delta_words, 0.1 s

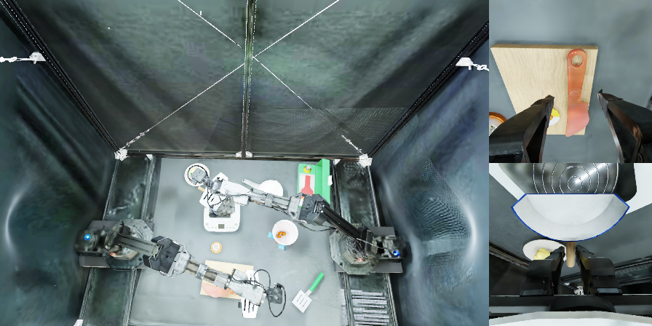R -131 1186 426, -41 88 25, -53 -1 -85, 14. L 24 1198 32, -15 99 6, -6 6 -100, 46. Camera 1263, 2 90 43, 100 -3 0

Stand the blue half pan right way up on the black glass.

R left 1 up 9 near 3 tipleft 1 close 14 L left 2 up 4 tipaway 0 open 1
